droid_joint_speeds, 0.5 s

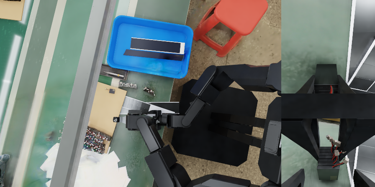R joints -24 2 73 -76 -36 -56 6, 455 62 25, 92 17 -36, 18 -98 -1, 55. L joints 55 -10 -75 62 72 60 -76, 490 68 30, -10 -2 -100, 18 -98 0, 23. Camera 481 -10 1133, 2 -5 -100, -98 -21 0

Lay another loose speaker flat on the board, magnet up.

[-0.01, 0.00, 0.01, 0.00, 0.00, 0.00, 0.01, 0.44, 0.00, 0.00, 0.00, 0.00, 0.00, 0.00, 0.00, 0.80]
